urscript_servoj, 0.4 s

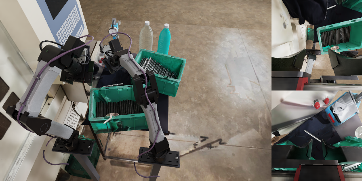R joints 33 125 115 -39 -11 -19, 453 92 139, 43 51 -75, 81 -58 7, 37. L joints -21 72 100 -92 -11 -19, 199 176 301, 47 2 -88, 2 -100 -1, 87. Camera -326 -149 956, 61 8 -79, 13 -99 0
servoj([0.5806, 2.1831, 2.0038, -0.6873, -0.1893, -0.3231]) # right
rq_move(146) # right
servoj([-0.3582, 1.2603, 1.7467, -1.5998, -0.1892, -0.3349]) # left
rq_move(0) # left

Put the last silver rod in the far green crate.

servoj([0.5491, 2.3569, 2.0839, -0.7885, -0.4212, -0.6520]) # right
rq_move(145) # right
